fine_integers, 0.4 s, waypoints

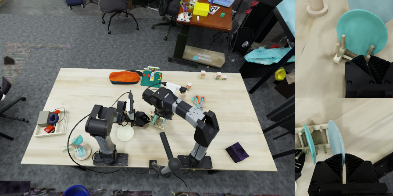R 226 -76 152, 12 -30 -95, -44 -87 22, 5. L 247 35 51, 8 -93 -35, -100 -8 0, 7. Camera -176 46 1004, 53 0 -85, 3 -100 2
22602,-7588,15216,27910,-6256,2636,482,24689,3534,5108,15384,-14151,10720,658

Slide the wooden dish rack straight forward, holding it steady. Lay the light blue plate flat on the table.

22941,-7642,17945,28494,-6643,3066,0,24864,4021,4182,15849,-14068,10585,0
